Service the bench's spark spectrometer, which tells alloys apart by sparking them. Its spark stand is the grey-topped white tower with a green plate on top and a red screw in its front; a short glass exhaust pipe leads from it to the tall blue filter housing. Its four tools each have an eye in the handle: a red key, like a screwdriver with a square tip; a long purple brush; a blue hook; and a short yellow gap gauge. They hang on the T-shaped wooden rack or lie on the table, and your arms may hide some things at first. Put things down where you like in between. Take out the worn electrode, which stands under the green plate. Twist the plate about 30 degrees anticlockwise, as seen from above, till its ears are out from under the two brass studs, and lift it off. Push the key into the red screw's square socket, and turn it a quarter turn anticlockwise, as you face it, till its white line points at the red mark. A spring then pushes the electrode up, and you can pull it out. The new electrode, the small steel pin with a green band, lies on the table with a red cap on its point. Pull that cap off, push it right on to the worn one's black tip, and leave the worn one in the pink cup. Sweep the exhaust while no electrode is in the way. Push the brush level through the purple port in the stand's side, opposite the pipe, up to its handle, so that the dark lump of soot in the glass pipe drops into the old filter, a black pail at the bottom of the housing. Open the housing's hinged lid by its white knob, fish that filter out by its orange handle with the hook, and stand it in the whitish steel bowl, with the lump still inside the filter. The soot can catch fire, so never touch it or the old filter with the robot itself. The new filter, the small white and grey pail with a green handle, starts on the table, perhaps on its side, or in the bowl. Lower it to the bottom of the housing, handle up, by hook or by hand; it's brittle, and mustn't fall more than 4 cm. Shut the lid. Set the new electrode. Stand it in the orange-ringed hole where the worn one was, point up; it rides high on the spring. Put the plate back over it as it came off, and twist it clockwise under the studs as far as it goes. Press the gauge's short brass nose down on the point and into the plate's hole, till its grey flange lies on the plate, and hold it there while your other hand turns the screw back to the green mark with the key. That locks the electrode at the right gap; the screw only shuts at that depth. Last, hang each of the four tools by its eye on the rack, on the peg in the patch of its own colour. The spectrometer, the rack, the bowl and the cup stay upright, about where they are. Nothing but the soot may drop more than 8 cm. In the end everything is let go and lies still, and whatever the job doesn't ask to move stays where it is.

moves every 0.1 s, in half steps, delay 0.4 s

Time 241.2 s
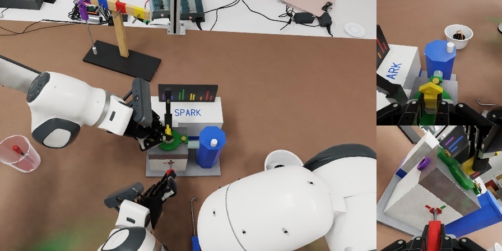C561 R495696316538542583571430503020e561590267 L494671335577563508513496401021e360574306

R501506522500494560490 L492522498
R500506523500494560490 L492520498
R500504523500494560490 L492520498
R500504523500494560490 L492520498
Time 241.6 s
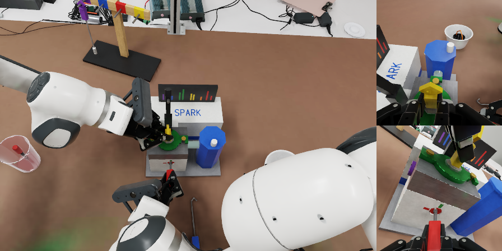C561 R494696316525552582588453502021e568581269 L494671335577563508513496401021e360574306

R501502526501494558490 L492520498
R500502528502494557490 L492520498
R500502528501494547490 L492520498
R500500528500494535490 L492520498
